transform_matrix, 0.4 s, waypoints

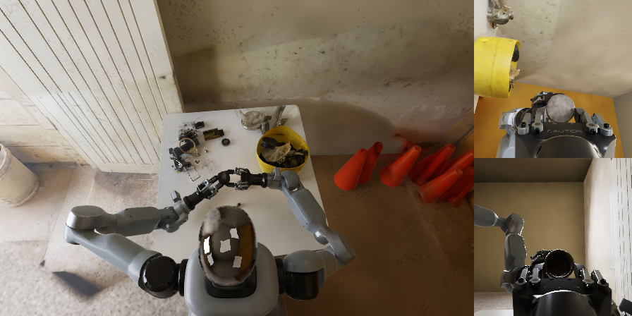R 432 46 235, -1 99 17, 100 1 0, 52. L 432 44 234, 50 -81 30, 0 34 94, 48. Camera -161 -33 1328, 53 1 -84, -1 -100 -2
right matrix: -0.001 1.000 -0.008 0.432 -0.171 0.008 0.985 0.046 0.985 0.002 0.171 0.235; gripper: 0.052
left matrix: 0.866 0.003 0.500 0.432 0.469 0.343 -0.814 0.044 -0.174 0.939 0.295 0.234; gripper: 0.048

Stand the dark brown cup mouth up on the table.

right matrix: -0.002 1.000 -0.008 0.432 -0.173 0.007 0.985 0.046 0.985 0.003 0.173 0.235; gripper: 0.042
left matrix: 0.866 0.003 0.501 0.432 0.470 0.342 -0.814 0.045 -0.174 0.940 0.295 0.234; gripper: 0.041
